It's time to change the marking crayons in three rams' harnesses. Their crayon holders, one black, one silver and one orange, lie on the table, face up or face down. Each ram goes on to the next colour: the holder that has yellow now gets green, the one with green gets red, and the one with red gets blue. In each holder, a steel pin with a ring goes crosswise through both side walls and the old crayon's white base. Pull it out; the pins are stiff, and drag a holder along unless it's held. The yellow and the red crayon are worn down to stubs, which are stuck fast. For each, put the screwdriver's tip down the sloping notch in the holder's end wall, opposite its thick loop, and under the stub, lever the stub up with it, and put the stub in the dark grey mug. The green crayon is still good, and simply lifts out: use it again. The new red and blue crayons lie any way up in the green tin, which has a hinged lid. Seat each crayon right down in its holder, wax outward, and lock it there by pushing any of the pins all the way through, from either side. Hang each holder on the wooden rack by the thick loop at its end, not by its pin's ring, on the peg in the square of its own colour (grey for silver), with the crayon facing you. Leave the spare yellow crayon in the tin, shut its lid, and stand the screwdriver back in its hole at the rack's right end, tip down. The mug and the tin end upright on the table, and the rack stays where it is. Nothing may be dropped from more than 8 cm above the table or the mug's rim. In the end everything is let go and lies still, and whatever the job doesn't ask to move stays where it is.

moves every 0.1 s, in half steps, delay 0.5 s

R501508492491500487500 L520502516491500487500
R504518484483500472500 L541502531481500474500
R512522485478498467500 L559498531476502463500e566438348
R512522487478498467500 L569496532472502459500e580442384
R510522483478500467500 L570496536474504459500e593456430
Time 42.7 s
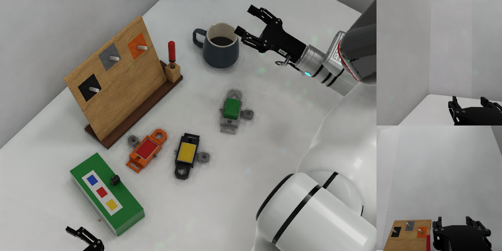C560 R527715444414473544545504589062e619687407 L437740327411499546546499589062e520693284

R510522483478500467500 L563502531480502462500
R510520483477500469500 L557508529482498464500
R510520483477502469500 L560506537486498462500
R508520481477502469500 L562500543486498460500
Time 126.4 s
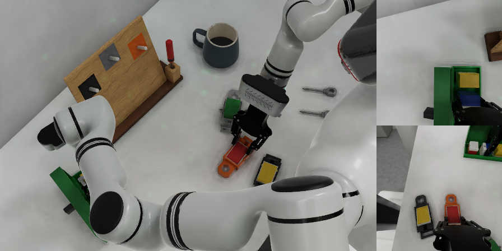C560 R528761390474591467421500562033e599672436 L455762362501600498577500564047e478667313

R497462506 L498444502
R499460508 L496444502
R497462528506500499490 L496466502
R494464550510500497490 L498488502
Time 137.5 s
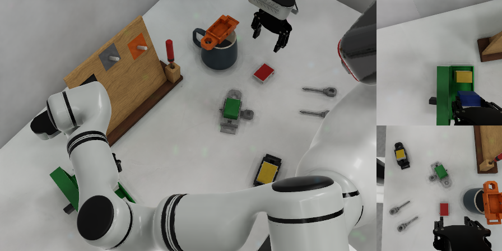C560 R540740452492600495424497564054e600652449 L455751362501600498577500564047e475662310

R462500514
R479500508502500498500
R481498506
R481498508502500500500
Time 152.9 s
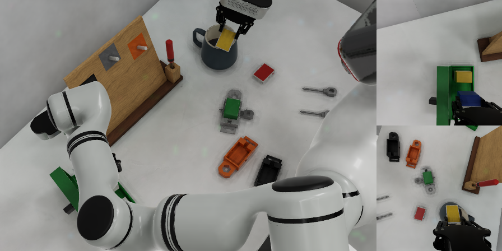C560 R521735452484599503409484539033e586644448 L455751362501600498577500564048e475662310

R494496515502500500490
R493494511
R493494511
R493496507502500502490
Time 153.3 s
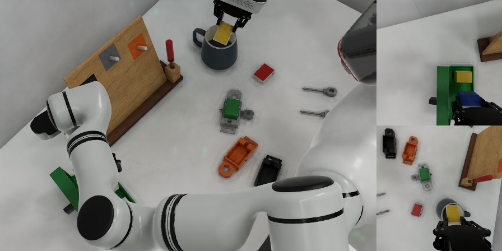C560 R519734456484599505409484539033e584644448 L455751362501600498577500564048e475662310

R496498502
hold
R500498504
R498498504
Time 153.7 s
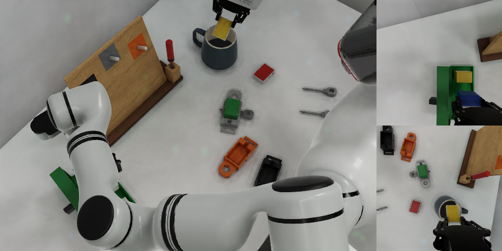C560 R519734459485599506409483539033e583643447 L455751362501600498577500564048e475662310

hold
hold
hold
hold
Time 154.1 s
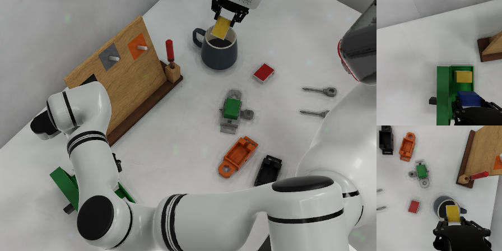C560 R518733459484599507409483539033e583643447 L455751362501600498577500564048e475662310

R500514500
R500530502
R502538498
R500538496
R500534496
R502532496
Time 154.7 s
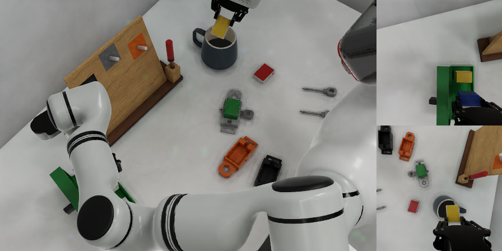C560 R518734460483598507410482539033e583644447 L455751362501600498577500564048e475662310

R502520496500500498514
R502508496498500498513
R500502496498500500510
R500502496
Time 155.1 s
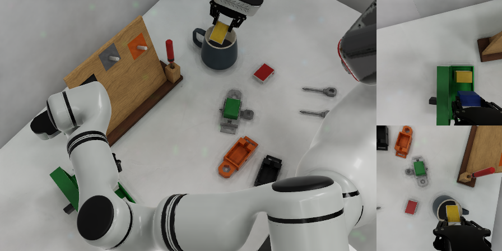C560 R518741460484598507410482539033e582647446 L455751362501600498577500564048e475662310

R500500496
hold
hold
hold
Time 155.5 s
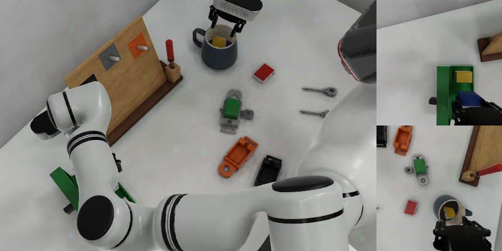C560 R518743460484599507409483539045e581648445 L455751362501600498577500564048e475662310

hold
R504480496
R506462497
R508468499
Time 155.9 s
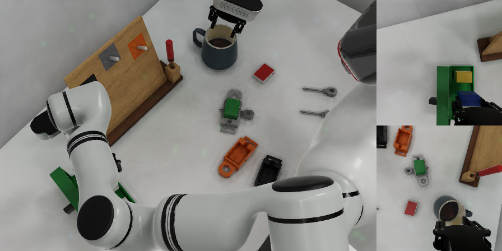C560 R518743460484599507409483539045e582647445 L455751362501600498577500564048e475662310

R510484497502502498500
R533496478503508490500
R552500466506512487500
R554500464506510487500
R554508468508510487500
R554516464508512485500e505522494
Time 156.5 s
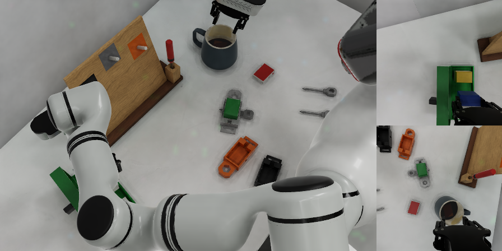C560 R520738458484599506410483540045e584645447 L455751362501600498577500564048e475662310

R557520460506512485500e501528490
R542538465506512487500
R531552477508510487500
R524552483505510489500
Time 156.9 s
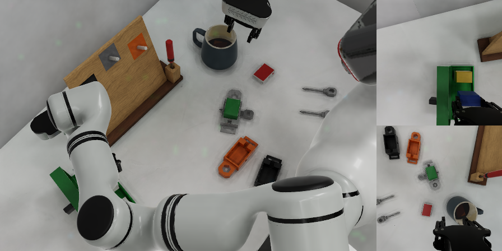C560 R530738451494599511414490549045e585646447 L455751362501600498577500564048e475662310

R516540486505508491500
R509534491505506493500
R503528494503504494500
R500524498
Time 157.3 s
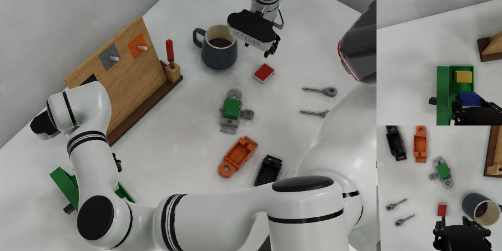C560 R540745444506599516418496558045e584651445 L455751362501600498577500564048e475662310

R498518498502502496500
R500516498
R500514498502502498500
R502516500
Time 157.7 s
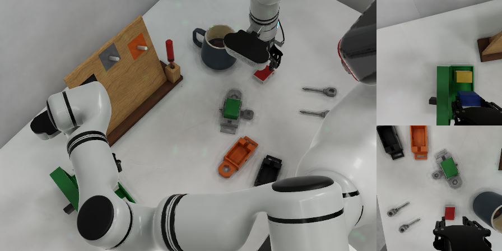C560 R542752442513598518422499562045e580655441 L455751362501600498577500564048e475662310

R500516500502502496500
R500512500
R498506498
hold
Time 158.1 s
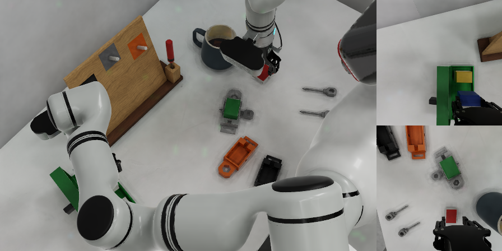C560 R542756442515597519423500564045e578657438 L455751362501600498577500564048e475662310

hold
hold
R501520506
R505538509502502500500
